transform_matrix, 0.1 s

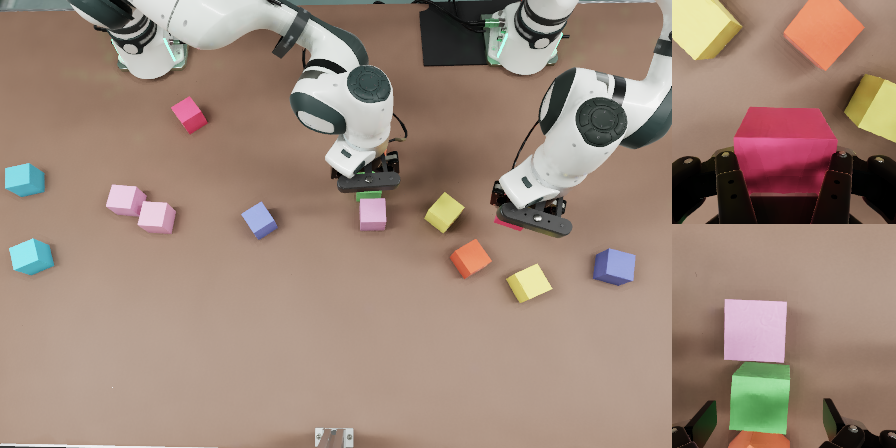R 424 75 100, 2 1 -100, 8 -100 -1, 88. L 523 391 143, 2 0 -100, -33 -94 -1, 54. Camera 855 42 1027, -33 -3 -94, -1 100 -3
right matrix: 0.997 0.076 0.018 0.424 0.076 -0.997 0.011 0.075 0.019 -0.009 -1.000 0.100; gripper: 0.088
left matrix: 0.943 -0.332 0.018 0.523 -0.332 -0.943 0.000 0.391 0.017 -0.006 -1.000 0.143; gripper: 0.054

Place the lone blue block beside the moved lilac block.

right matrix: 0.973 0.230 0.002 0.438 0.230 -0.973 0.001 -0.003 0.002 -0.001 -1.000 0.115
left matrix: 0.972 -0.233 0.000 0.559 -0.233 -0.972 -0.007 0.312 0.002 0.007 -1.000 0.137; gripper: 0.014
